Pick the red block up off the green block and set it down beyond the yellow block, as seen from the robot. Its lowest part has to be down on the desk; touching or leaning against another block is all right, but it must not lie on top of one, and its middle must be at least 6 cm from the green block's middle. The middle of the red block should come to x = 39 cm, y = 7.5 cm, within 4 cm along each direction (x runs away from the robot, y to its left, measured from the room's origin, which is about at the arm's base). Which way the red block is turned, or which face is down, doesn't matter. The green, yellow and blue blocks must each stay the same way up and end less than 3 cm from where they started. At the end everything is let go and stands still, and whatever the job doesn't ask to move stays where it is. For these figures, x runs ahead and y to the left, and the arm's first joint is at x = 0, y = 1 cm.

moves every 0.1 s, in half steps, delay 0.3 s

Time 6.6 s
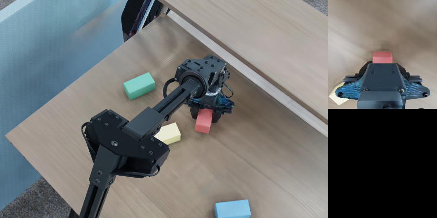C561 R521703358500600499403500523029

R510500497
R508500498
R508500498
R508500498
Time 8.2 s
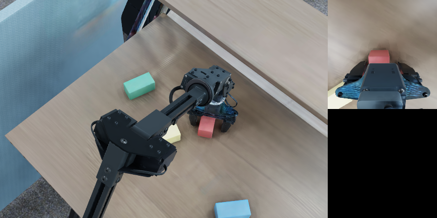C561 R524708357500600499403500523052

R499480502
R501462502
R498438499
R495420495
R492424494
R489438490
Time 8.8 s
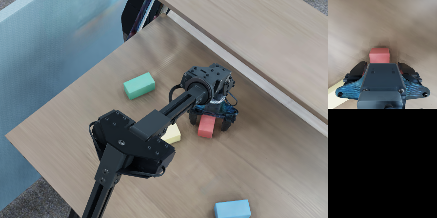C561 R523705356499600498403499523052

R492466494
R496488499
hold
hold
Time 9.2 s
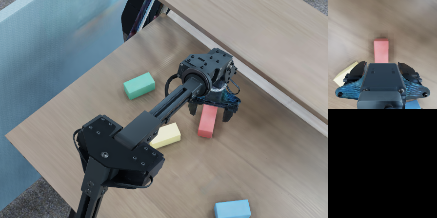C561 R522693355500600499403500524052

hold
hold
hold
hold
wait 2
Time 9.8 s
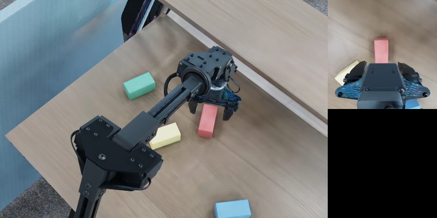C561 R522691355500600500403500524052

hold
hold
hold
hold
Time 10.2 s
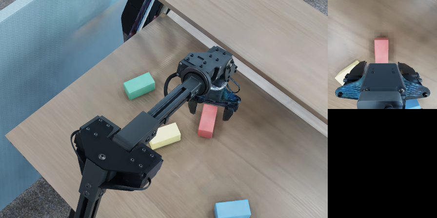C561 R522691354500600500403500524052

hold
hold
hold
hold
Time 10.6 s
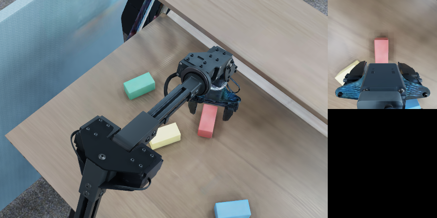C561 R522691354500600500403500524052

done
